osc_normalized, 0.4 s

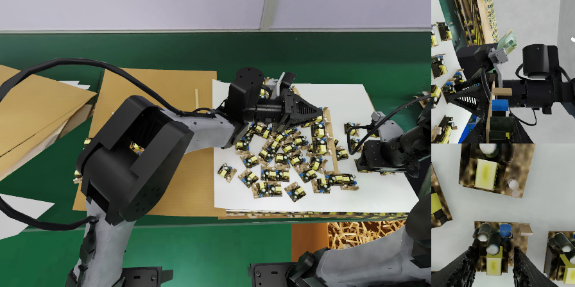R 253 -423 19, 12 0 -99, -7 -100 0, 31. L 339 -263 130, -9 -100 -2, -15 0 99, 16. Camera 45 -18 523, 49 -2 -87, -3 -100 1

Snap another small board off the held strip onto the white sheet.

[-0.073, 0.186, 0.485, -0.005, -0.077, -0.005, -0.26, 0.004, 0.001, -0.015, 0.007, 0.010, -0.009, 1.00]
